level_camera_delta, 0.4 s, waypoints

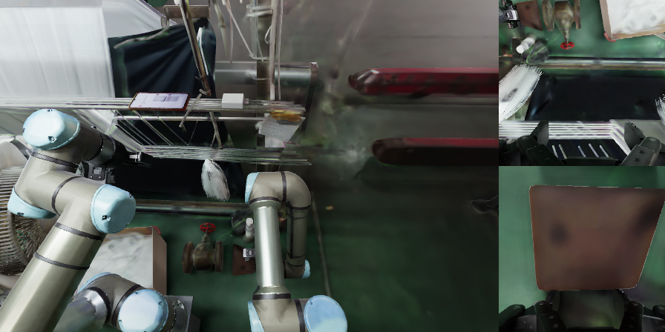R 8 1321 402, -14 99 6, 1 -6 100, 65. L -365 543 462, 0 88 48, -100 -3 4, 88. Camera 1341, -2 77 63, 100 2 0

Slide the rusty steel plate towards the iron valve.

R494500501501499501501
